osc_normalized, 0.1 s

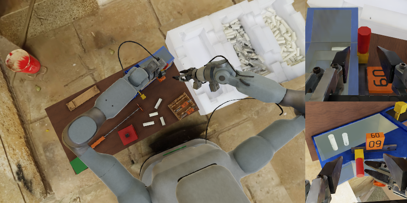R 452 -172 390, 38 52 -77, -28 86 44, 62. L 525 -119 370, 18 -56 -81, -95 -32 1, 39. Camera 275 58 1493, 8 -4 -100, -38 -92 0

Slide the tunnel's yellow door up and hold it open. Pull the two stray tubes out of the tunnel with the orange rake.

[0.000, 0.000, 0.000, 0.000, 0.000, 0.000, -0.23, -0.058, 0.055, 0.029, -0.049, 0.012, 0.038, 0.21]
